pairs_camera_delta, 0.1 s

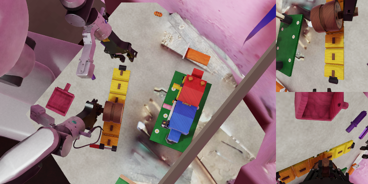R -125 55 1297, 34 -28 90, 15 -93 -35, 15. L -37 -108 1332, 46 47 75, -85 0 52, 26. Camera 1343, 0 -18 -98

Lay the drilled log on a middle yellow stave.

R: position x=-1 y=+0 z=+3 rotation rx=+0.1 ry=-0.3 rz=+0.1 grip=-15 | L: position x=+0 y=+0 z=+0 grip=+1
